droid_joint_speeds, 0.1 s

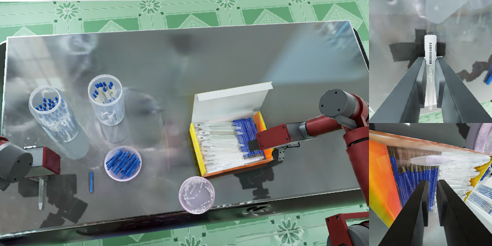R joints 160 -96 105 15 17 -81 -14, 528 -311 46, 6 55 -84, -20 83 53, 10. L joints -126 -100 127 -49 -21 79 -33, 502 250 20, 0 -14 -99, 0 -99 14, 9. Camera 284 1 883, 35 -14 -92, -11 -99 11

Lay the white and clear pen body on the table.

[-0.01, -0.01, 0.00, 0.04, 0.00, -0.02, 0.01, 0.88, -0.02, -0.02, 0.01, 0.02, 0.00, -0.01, 0.00, 0.91]
